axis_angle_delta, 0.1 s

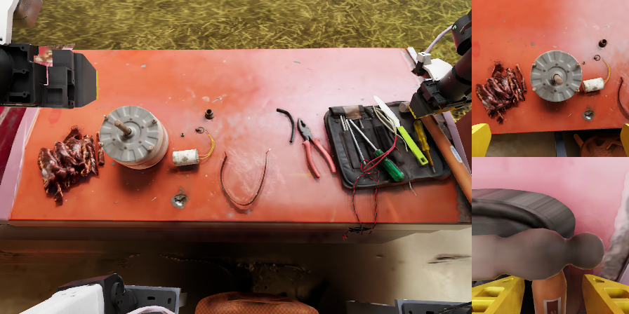R 452 -346 35, 0 0 -100, 27 -96 0, 41. L 274 348 323, 49 -2 -87, -1 -100 2, 94. Camera 45 86 613, 42 4 -91, 5 -100 -2

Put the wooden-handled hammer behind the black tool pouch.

right position: -0.8 0.0 -0.8; rotation: 0.26 0.96 -0.05 1.5; gripper: 4.0
